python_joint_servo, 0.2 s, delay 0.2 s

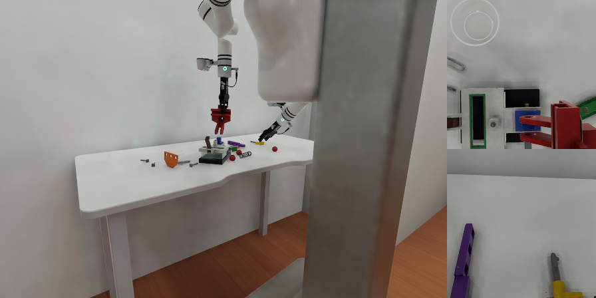R joints -2 101 -117 -81 5 22 34, 397 -300 35, 71 4 -71, 6 -100 0, 41. L joints -97 -117 -83 -30 -48 95 95, 370 -19 193, 0 1 -100, 62 -78 0, 23. Camera -428 576 273, 78 -58 -24, -60 -80 0
right.servo_j([-0.042, 1.769, -2.038, -1.408, 0.094, 0.379, 0.587])
right.gripper.move(0.041)
left.servo_j([-1.689, -2.036, -1.450, -0.530, -0.831, 1.650, 1.654])
left.gripper.move(0.023)

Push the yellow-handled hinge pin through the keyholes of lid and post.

right.servo_j([0.012, 1.794, -2.030, -1.310, 0.096, 0.336, 0.590])
right.gripper.move(0.042)
left.gripper.move(0.010)
